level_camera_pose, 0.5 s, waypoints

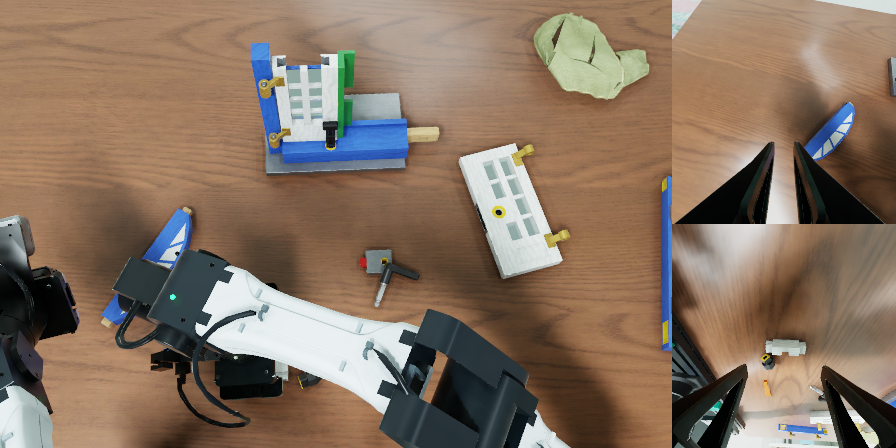R -84 833 144, 17 99 0, -6 1 100, 74. L -335 761 210, -15 76 63, 97 -1 24, 19. Camera 901, 0 94 34, 100 0 0
R479708286517599500494501600074 L416690302485576563597499524019

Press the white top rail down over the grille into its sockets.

R480713286518598500496501600075
